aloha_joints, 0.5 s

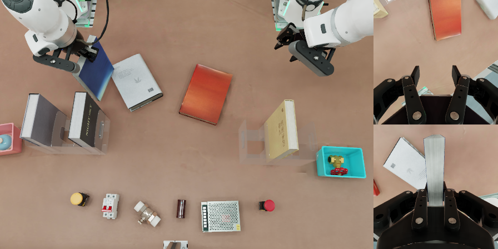R joints 35 -10 -8 -132 7 115 40, 382 -299 254, -17 5 -98, -28 -96 0, 25. L joints -6 -12 -7 -124 -23 101 21, 403 324 335, -25 -30 -92, -43 -82 39, 60. Camera 868 37 1045, -31 -1 -95, -2 100 0
[-0.104, -0.207, -0.130, -2.171, -0.394, 1.755, 0.367, 0.68, 0.607, -0.168, -0.136, -2.310, 0.117, 2.002, 0.702, 0.28]

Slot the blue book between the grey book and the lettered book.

[-0.104, -0.207, -0.130, -2.171, -0.394, 1.755, 0.367, 0.68, 0.553, -0.192, -0.211, -2.347, 0.035, 1.990, 0.404, 0.00]
